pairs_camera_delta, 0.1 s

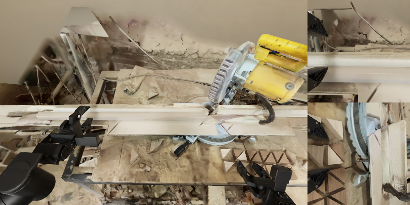R 424 279 669, 11 -25 96, 99 10 -9, 57. L -303 51 691, 10 -44 89, 0 90 44, 61. Camera 749, 0 -64 -77

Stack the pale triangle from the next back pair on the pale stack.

R: position x=-2 y=-11 z=+24 rotation rx=+0.1 ry=-0.4 rz=+0.1 grip=+1 | L: position x=+0 y=+0 z=+0 grip=+1
